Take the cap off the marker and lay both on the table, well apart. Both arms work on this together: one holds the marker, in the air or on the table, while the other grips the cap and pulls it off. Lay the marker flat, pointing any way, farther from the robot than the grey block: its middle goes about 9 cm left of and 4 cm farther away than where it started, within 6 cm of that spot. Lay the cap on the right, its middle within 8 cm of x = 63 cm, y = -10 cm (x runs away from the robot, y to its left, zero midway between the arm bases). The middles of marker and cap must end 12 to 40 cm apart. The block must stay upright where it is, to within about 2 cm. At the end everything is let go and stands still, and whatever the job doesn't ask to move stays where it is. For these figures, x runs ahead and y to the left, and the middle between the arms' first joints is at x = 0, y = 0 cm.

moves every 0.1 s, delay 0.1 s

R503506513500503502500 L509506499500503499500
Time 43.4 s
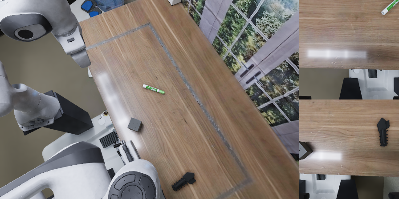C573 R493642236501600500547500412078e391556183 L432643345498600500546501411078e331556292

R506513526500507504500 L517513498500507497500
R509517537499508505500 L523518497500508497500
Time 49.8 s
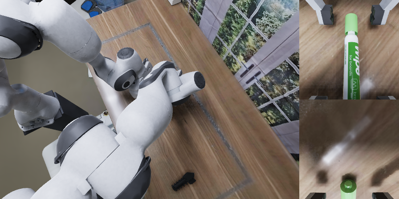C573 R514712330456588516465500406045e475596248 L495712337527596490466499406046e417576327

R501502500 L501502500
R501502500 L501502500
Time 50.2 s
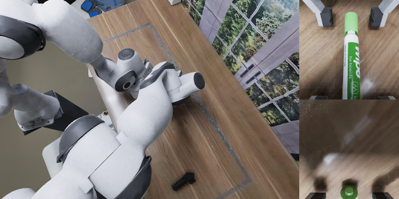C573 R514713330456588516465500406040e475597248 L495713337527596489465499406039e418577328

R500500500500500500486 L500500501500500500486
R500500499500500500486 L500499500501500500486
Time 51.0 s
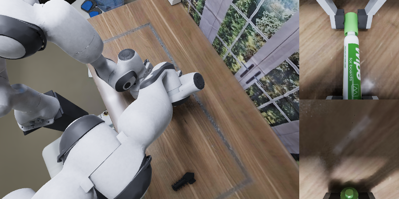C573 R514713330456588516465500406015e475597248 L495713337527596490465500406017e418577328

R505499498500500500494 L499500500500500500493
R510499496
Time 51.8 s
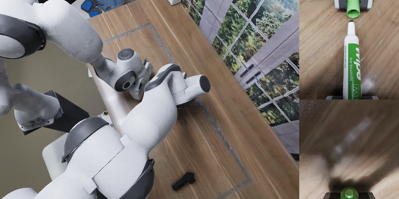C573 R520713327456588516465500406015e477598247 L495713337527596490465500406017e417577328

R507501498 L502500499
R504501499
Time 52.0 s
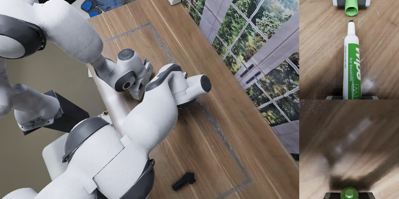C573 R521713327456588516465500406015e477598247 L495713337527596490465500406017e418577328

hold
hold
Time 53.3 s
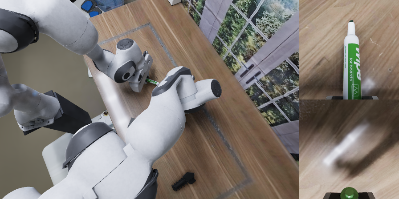C573 R529708318456588516465500406015e479596242 L494708347527596490465500406017e413574331

R510499487 L499500517
R508501489 L498502514
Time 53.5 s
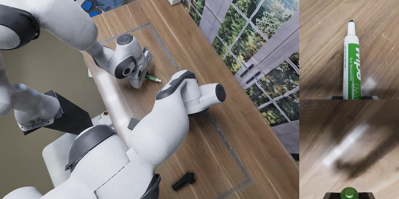C573 R533708314456588516465500406015e480596241 L494708353527596490465500406017e413574333

R507503491 L499504512
R511505487 L499505517
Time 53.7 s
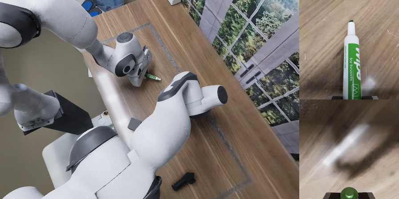C573 R534709313456588516465500406015e481596240 L494708354527596490465500406017e413575334

R507503492 L499503512
R504504496 L500503506
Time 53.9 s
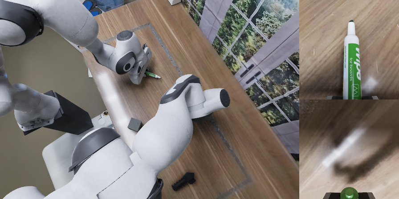C573 R536710310456588516465500406015e481596239 L493710358527596490465500406017e413576336

R503505497 L500504504
R504507495 L499506507
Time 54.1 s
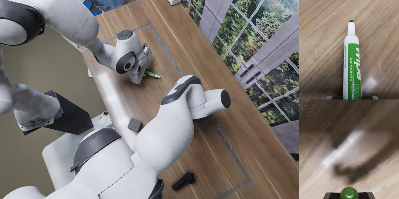C573 R536711309456588516465499406015e482597239 L493711358527596489465499406017e413577337

R505506495 L499506508
R504505497 L500504506
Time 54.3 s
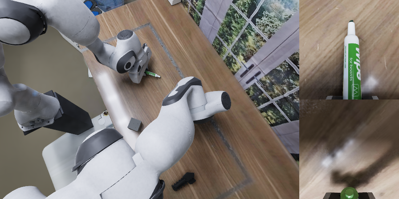C573 R537712309456588516465500406015e482598239 L493712359527596489465499406017e414578337

R504505497 L500504505
R504505496 L500504505
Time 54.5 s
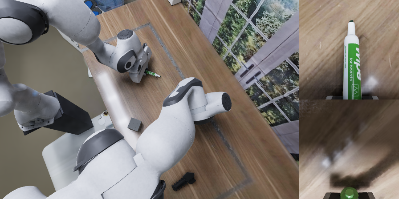C573 R538713308456588516465500406015e483599239 L493712360527596489465499406017e414579338

R502503497 L500502503
hold
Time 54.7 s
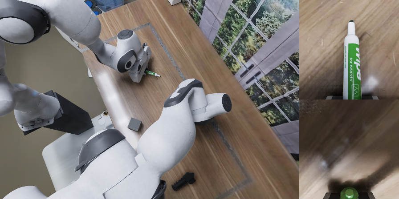C573 R538713307456588516465500406015e483599239 L493713361527596490465500406017e414579339

hold
hold
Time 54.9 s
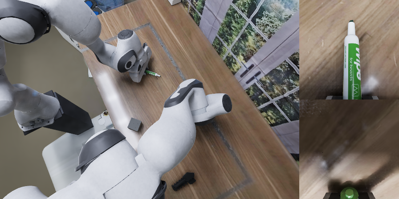C573 R538713307456588516465500406015e483599239 L493713361527596490465500406017e414579339

hold
R500500500500500500531 L499500500500500500529
R500500500500500500531 L500499500500500500529
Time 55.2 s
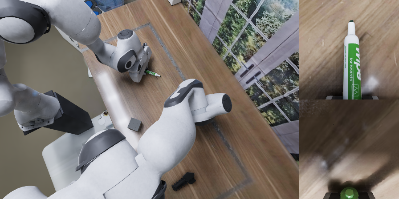C573 R538713307456588516465500406033e483599239 L493713361527596490465500406035e414579339

R503495499500500500523 L498494501500500500521
R505489498 L497488502
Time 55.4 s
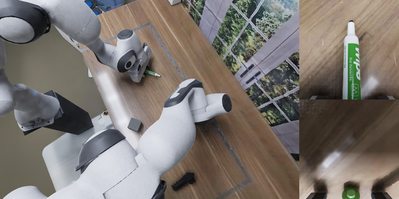C573 R539713307456588516465500406047e483599239 L493712361527596490465500406047e413578339

R513473495 L491472503
R518461493 L488460503
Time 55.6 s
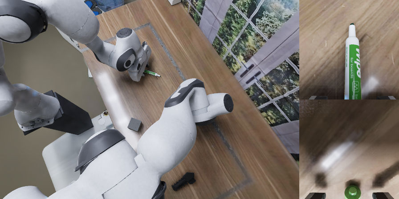C573 R541709307456589516465500406044e483597238 L492708362528596490465500406045e411575337

R523453491 L484449504
R522453491 L483448505
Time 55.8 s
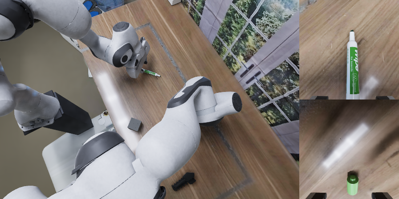C573 R547697304456588517465500406044e482594236 L489695363528596490465500406045e403567333

R513473495 L489471503
R503492498 L495493501
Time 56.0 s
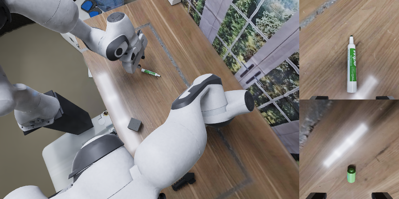C573 R549691303456588517465500406044e482593235 L486688364528596490465500406045e400564331

R498505501 L501507499
R500503501 L502503500
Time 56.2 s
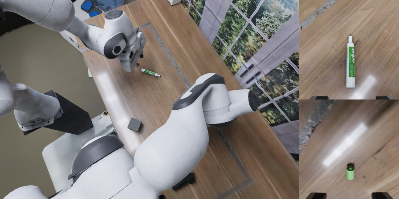C573 R548693304456588516465500406044e482593235 L486691364527596490465500406045e399564331

R501498500 L502497500
hold
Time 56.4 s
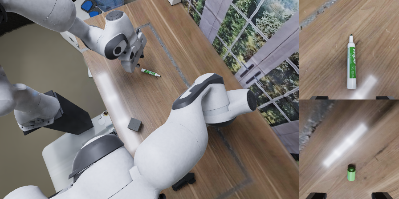C573 R549693304456588516465500406044e482593235 L487690364527596490465500406045e400564331

hold
hold
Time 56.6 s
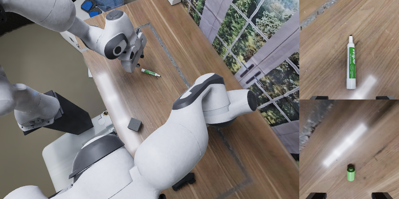C573 R549693303456588516465500406044e482593235 L487690364527596490465500406045e400564331

hold
hold
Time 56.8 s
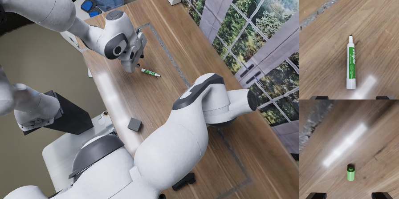C573 R549693304456588516465500406044e482593235 L487690364527596490465500406045e400564331

hold
hold
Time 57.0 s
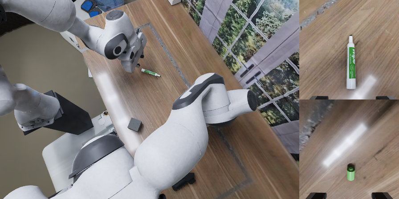C573 R549693304456588516465500406044e482593235 L487690364527596490465500406045e400564331

hold
hold
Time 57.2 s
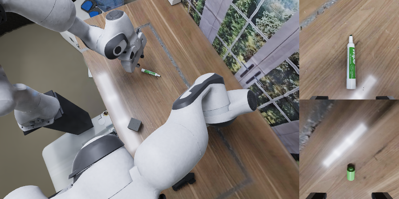C573 R549693304456588516465500406044e482593235 L487690364527596490465500406045e400564331

hold
hold
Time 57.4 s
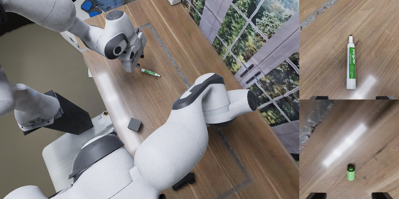C573 R549693304456588516465500406044e482593235 L487690364527596490465500406045e400564331

hold
hold
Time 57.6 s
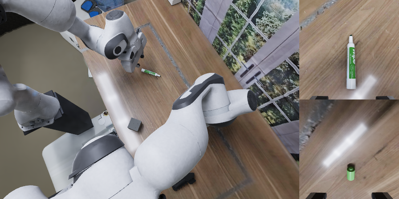C573 R549693304456588516465500406044e482593235 L487690364527596490465500406045e400564331

done
